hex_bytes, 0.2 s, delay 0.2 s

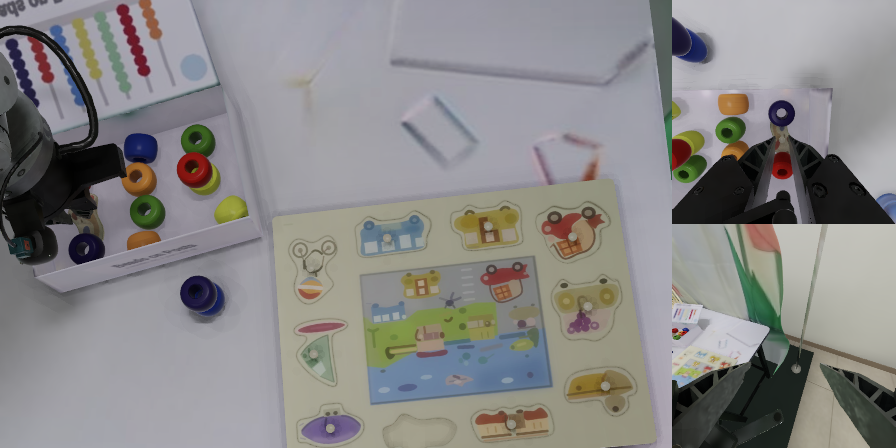R 409 531 185, -29 58 76, 94 0 35, 78. L -336 831 262, 0 100 0, -97 0 -24, 15. Camera 858, -12 95 28, 99 12 0

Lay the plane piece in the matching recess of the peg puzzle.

80080080080080080000080180680C800800800D0C
